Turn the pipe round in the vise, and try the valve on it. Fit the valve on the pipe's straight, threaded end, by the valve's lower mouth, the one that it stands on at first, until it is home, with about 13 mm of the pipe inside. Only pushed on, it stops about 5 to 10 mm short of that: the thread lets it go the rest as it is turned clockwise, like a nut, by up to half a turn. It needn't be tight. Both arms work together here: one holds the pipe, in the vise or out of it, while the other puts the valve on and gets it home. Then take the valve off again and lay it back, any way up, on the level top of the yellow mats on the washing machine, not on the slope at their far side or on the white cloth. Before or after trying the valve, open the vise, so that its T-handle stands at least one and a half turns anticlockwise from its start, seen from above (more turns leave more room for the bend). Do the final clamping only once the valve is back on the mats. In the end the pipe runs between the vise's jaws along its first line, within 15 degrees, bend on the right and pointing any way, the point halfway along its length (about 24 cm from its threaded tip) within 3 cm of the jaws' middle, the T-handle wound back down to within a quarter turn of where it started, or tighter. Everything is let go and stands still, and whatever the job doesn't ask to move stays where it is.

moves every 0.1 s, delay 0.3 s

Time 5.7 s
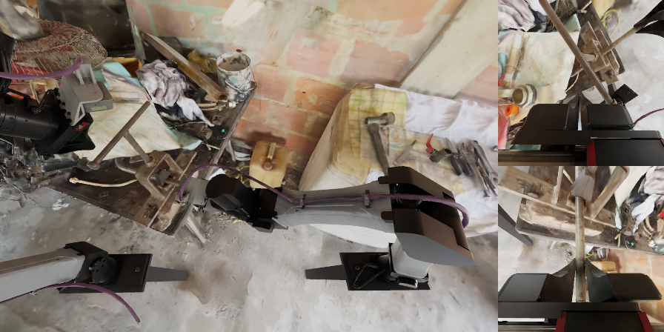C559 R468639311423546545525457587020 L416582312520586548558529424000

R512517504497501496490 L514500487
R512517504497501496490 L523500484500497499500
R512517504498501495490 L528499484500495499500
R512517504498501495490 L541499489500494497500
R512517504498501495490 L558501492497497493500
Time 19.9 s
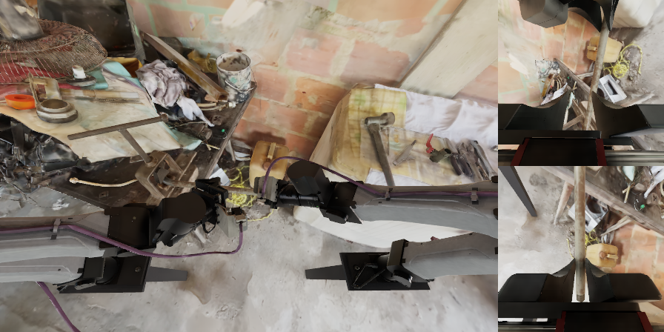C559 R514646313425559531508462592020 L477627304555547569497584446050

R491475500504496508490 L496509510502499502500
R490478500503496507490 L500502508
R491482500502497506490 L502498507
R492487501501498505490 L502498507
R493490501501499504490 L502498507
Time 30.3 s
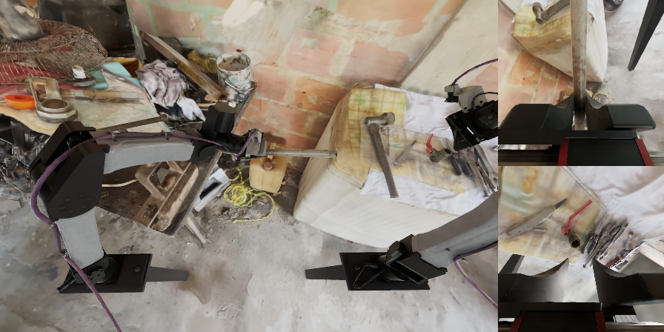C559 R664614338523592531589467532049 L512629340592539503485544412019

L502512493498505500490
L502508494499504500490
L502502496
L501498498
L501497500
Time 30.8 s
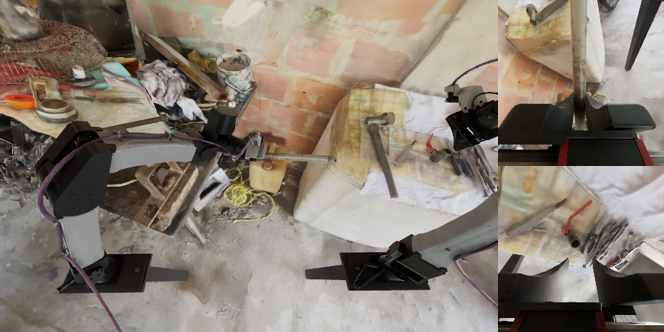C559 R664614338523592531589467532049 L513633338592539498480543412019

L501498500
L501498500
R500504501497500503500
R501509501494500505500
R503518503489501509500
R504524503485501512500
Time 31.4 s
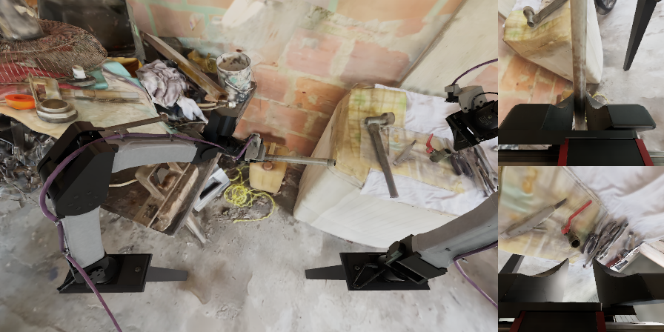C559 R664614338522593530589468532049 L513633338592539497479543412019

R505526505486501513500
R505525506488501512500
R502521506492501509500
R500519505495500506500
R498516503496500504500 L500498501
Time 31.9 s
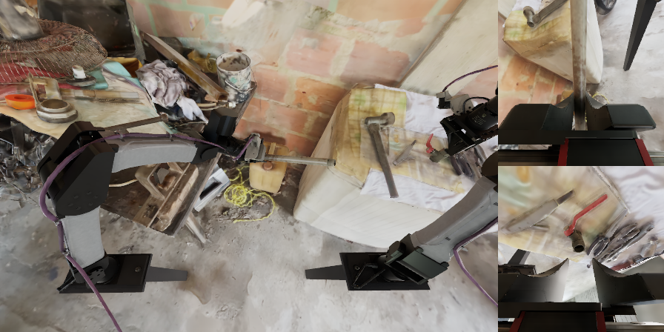C559 R666623338507599508593491535049 L513633338592539497479543412019

R498513502497500504500
R498510502498500503500 L500498501
R498508501 L500498501
R498505501499500502460
R498504500499500502460
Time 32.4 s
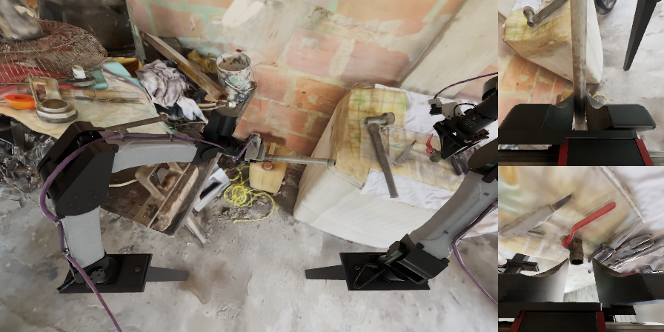C559 R667629339501600502594498535049 L513633338592539497479543412019

R499504501500500501468
R499504501500500501472
R498504500500500501472
R498504500499500501472
R498504499
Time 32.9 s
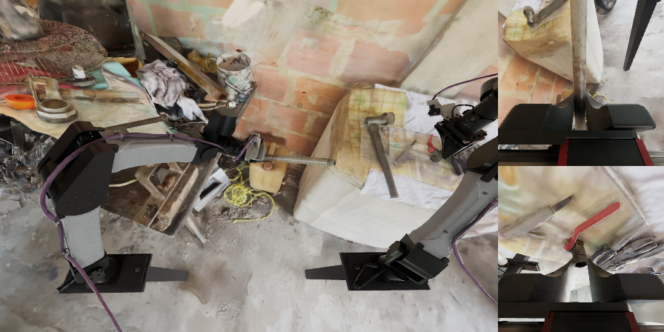C559 R666630339500600501594500535028 L513633338592539497479543412019

R498504500
R498504500
R498503500
R498503499
R498503500
R498500500501500500490
R499497500502500499490
R498486500506500496490
R499476500510500493490
R498458501518499487490
R498441502525499481490
R481429501528499484490
R464425499527498490490
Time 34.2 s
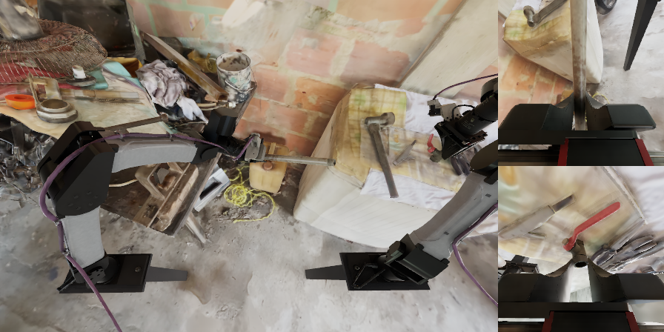C559 R666630339503600505594496535028 L513633338592539497479543412019

R441435501524496500490
R427447504521494508490
R419455500519494513490
R416457493518494516490
R416456485518494518490
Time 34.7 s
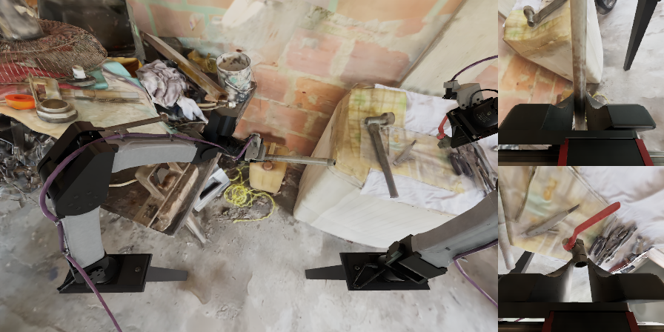C559 R656612339513593533591476533028 L513633338592539497479543412019

R416455481518493519490
R416458475516493520490
R416461470514492521490
R419464463512491522490
R421466459511490523490
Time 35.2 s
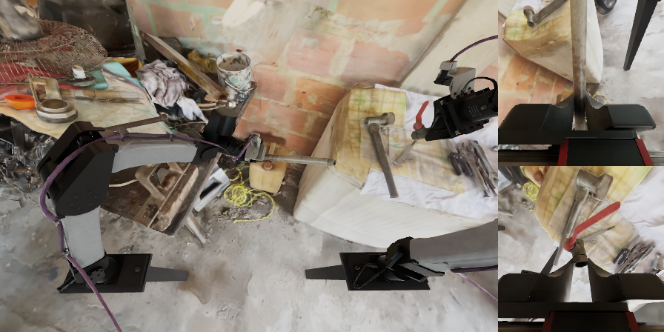C559 R622601335487586550591491539028 L513633338592539497479543412019

R424467453510489524490
R426469447508488525490
R430472441506487526490
R433473437505486526490
R440480445504487523490
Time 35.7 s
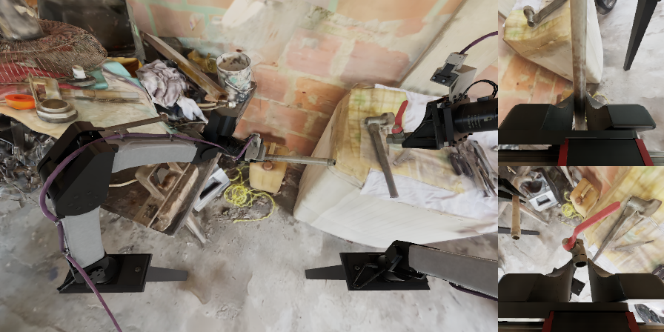C559 R593593320458573553585512551028 L513633338592539497479543412019

R446485454503488520490
R458494476501493514490
R467501491500497510490
R477504499499501506490
R485505500499503503490
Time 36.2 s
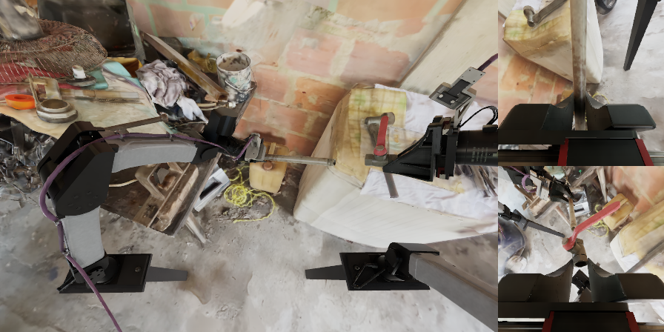C559 R573589303435559547571528564028 L513633338592539497479543412019

R491500499501503502490
R495497499503503501490
R498495497504502501490
R499493497505502501490
R500492496505501501490
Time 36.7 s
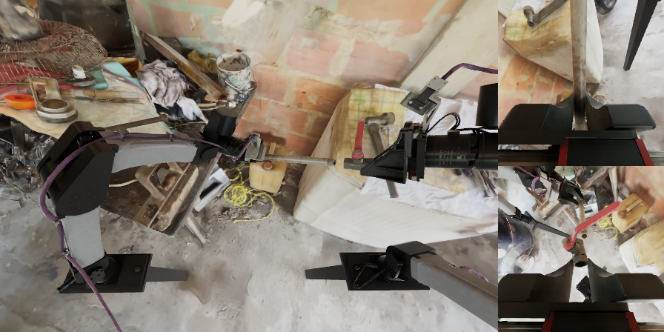C559 R564594304430557543568534565028 L513633338592539497479543412019

R499490496506500501490
R499490496506500501490
R499490496506500501490
R500492496505500501490
R500495498
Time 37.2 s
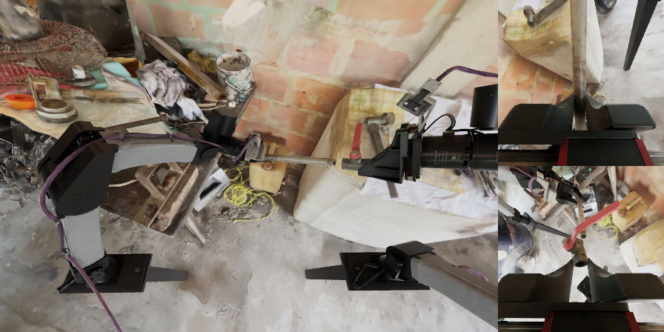C559 R563594304431558544569535563028 L513633338592539497479543412019

R500498500
hold
hold
R500502502
R500505504
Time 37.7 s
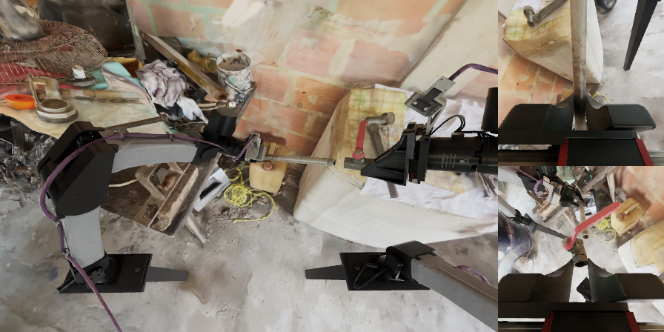C559 R563592303430555546569532565028 L513633338592539497479543412019

R501512507499499502490
R502518510499498502490
R501519510499497503490
R500518510500496503490
R500512506500496503490
R500508504499497503490
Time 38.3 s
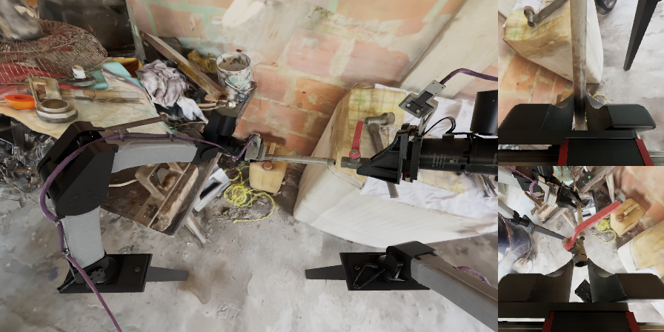C559 R564597306430554547569533565028 L513633338592539497479543412019

R500503502500497502490
R500502501500498502490
hold
hold
hold
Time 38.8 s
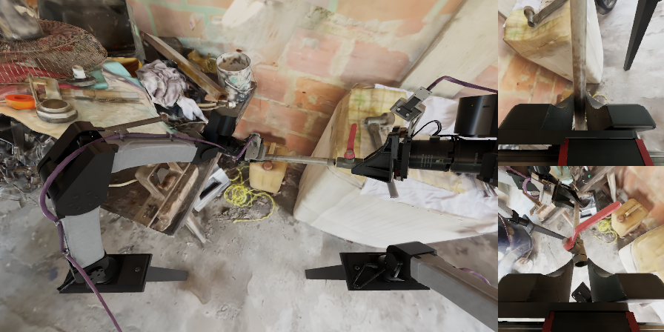C559 R564600308428553545567535566028 L513633338592539497479543412019

hold
hold
hold
hold
hold
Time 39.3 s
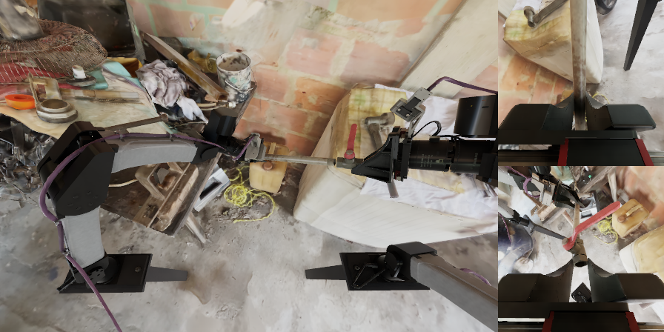C559 R564600308427552545566535566028 L513633338592539497479543412019

hold
hold
R498500500
R496500501
R494502502
R492505502
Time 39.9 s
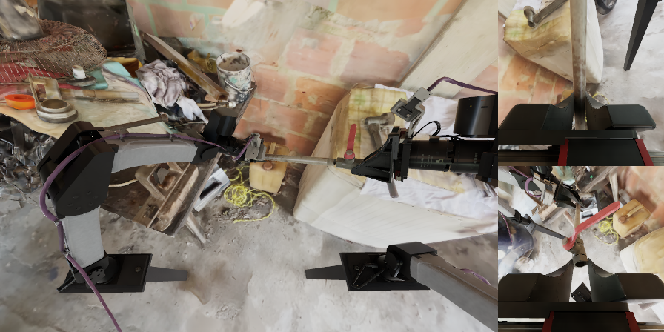C559 R564600308427552544565535567028 L513633338592539497479543412019

R492507503
R493507503498501499490
R495506503498502498490
R496505502498502498490
R497505500497501499490
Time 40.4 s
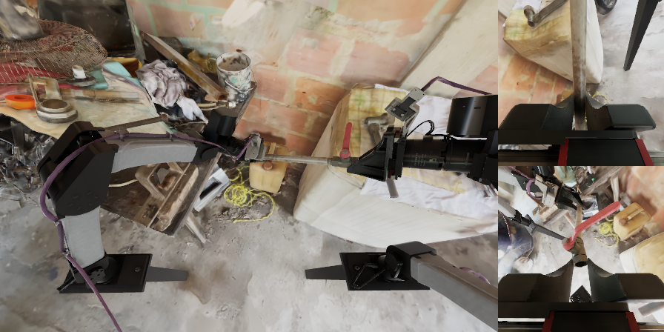C559 R561601310426550544564535568028 L513633338592539498480543412019

R497504499497501499490
R497504498495502501490 L501499498
R497504498493504502490 L501499498
R497504498487508506490 L501499498
R497504498482511509490 L501499498
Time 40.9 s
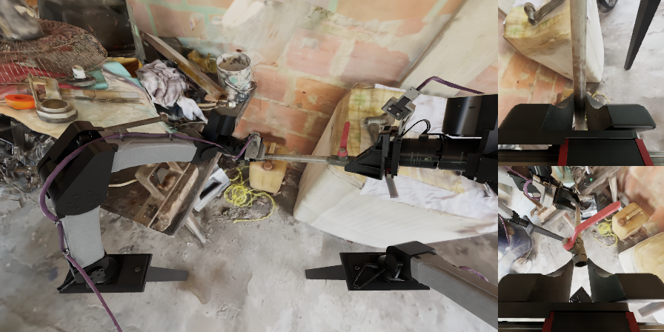C559 R561602311427551545565534568028 L512633339592539499480543412019

R497504498475516514490 L501499498
R497504498470519517490 L501499498
R497504498467522518490 L501499498
R497504499465523519490 L501499498
R497503499464523520490 L501499498
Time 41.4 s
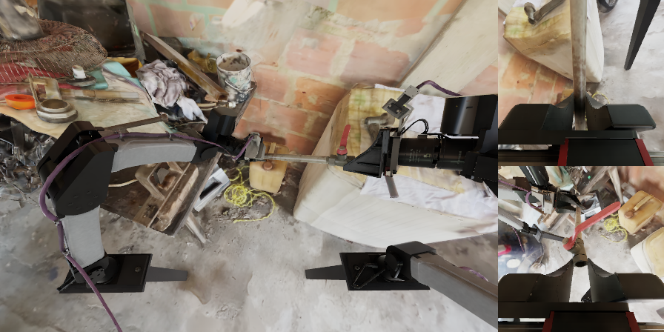C559 R560602310427551545568554550028 L512633339592539499480543412019

R498503500464524520490 L501499498
R499503500464524519490 L501499498
R498501500464524520490 L501499498
R498500500465524520490
R498500501465525520490
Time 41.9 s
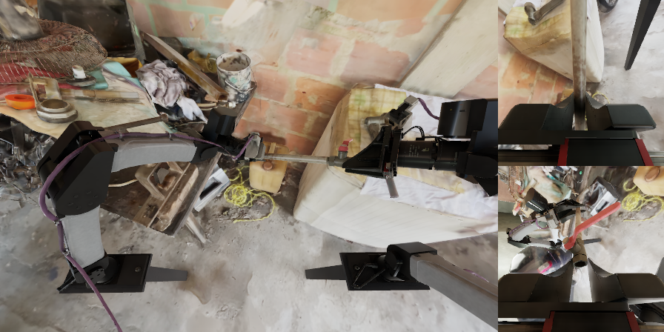C559 R558602309427552544559580503028 L512633339592539499480543412019

R499499501467524519490
R499498501468524518490
R499499501471521516490
R499500502475518514490
R500500502481514510490
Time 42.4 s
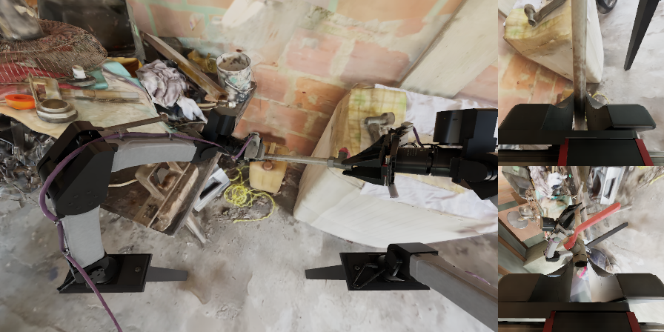C559 R557601309427553543534583455028 L512633339592539498480543412019

R500501502485511507490
R501502501490508504490
R501503501493506502490
R501503501495504501490
R501503501496503500490
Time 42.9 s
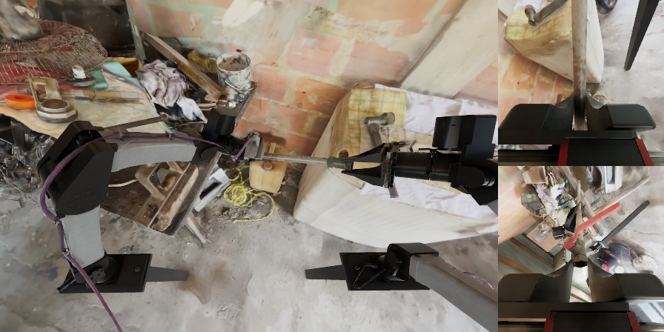C559 R556599309427553543516575436027 L512633339592539498480543412019

R501503501497503500490
R501503501497503500490
R501503501497502499490
R501503501
R501503501
